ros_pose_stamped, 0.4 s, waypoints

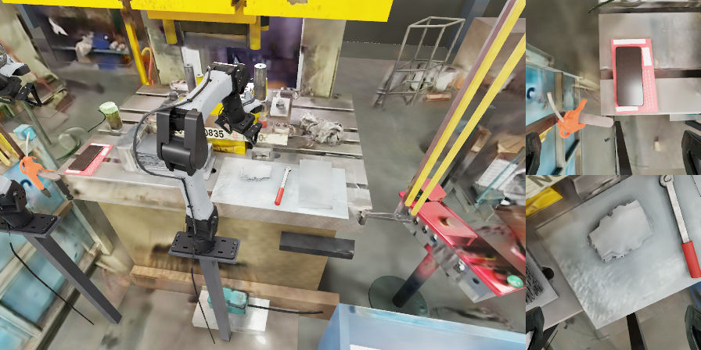R 301 -377 224, 25 -11 -96, -46 -89 -1, 98. L 274 354 300, 43 -1 -90, -1 -100 1, 98. Camera -450 -548 770, 72 9 -69, 14 -99 1
right_pose: {position: {x: 0.3014, y: -0.3769, z: 0.2238}, orientation: {x: 0.962, y: -0.234, z: 0.136, w: 0.026}}
right_gripper: {position: 0.0982}
left_pose: {position: {x: 0.2743, y: 0.3545, z: 0.3003}, orientation: {x: 0.975, y: -0.003, z: 0.220, w: 0.006}}
left_gripper: {position: 0.0982}

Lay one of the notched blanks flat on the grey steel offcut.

right_pose: {position: {x: 0.3329, y: -0.3992, z: 0.1512}, orientation: {x: 0.838, y: -0.542, z: 0.055, w: 0.016}}
